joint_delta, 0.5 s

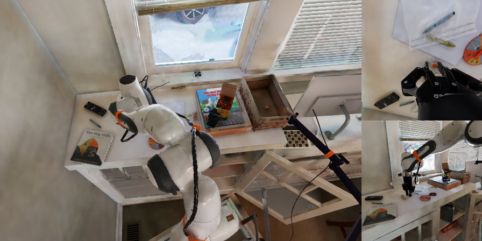R joints -7 17 9 -107 -2 124 -85, 624 22 15, 0 0 -100, -100 5 0, 37. Camera -27 113 1013, 47 -25 -84, -47 -88 0

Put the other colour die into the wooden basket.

R499494499493501500498489
